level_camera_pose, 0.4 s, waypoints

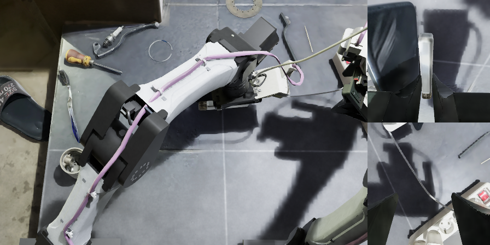R 320 712 325, -64 72 27, 39 0 92, 86. L 85 807 337, 19 98 4, 9 2 -100, 15. Camera 848, 0 94 34, 100 0 0
R580678331436572527539500592086 L521702334519598504509502400015

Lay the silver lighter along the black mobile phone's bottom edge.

R580678331437572528540500592087 L524704333521598502507500400000
